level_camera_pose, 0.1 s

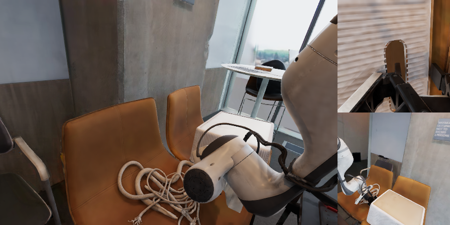R 254 449 497, 49 51 71, -30 86 -41, 47. Camera 489, 4 41 91, 99 -10 0
R564612374549551571470586459047

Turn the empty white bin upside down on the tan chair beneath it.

R563612374548551572472586458047
